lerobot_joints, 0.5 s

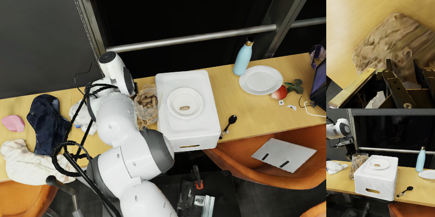R joints 33 44 -20 -87 5 124 128, 669 167 134, -3 -18 -98, 92 -39 5, 35. Camera 82 55 1188, 46 -2 -89, -5 -100 0
{"j1.pos": 32.6, "j2.pos": 44.4, "j3.pos": -19.6, "j4.pos": -86.7, "j5.pos": 4.7, "j6.pos": 124.2, "j7.pos": 128.4, "grip.pos": 40}

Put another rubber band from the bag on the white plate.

{"j1.pos": 32.5, "j2.pos": 46.8, "j3.pos": -20.0, "j4.pos": -83.7, "j5.pos": 5.7, "j6.pos": 123.4, "j7.pos": 128.8, "grip.pos": 33}
